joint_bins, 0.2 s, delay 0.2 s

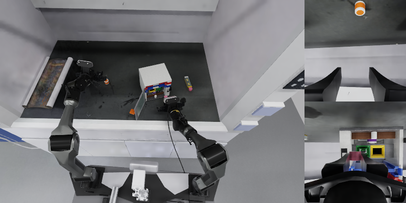R joints 28 99 -51 24 -21 -17, 443 -105 77, 88 28 -37, -30 95 1, 21. L joints 7 101 -92 -22 32 26, 522 309 202, 84 -11 -53, 12 99 0, 46. Camera -86 -37 940, 51 2 -86, 6 -100 1

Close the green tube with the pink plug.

129 134 120 132 129 125 0 128 128 128 128 128 128 137
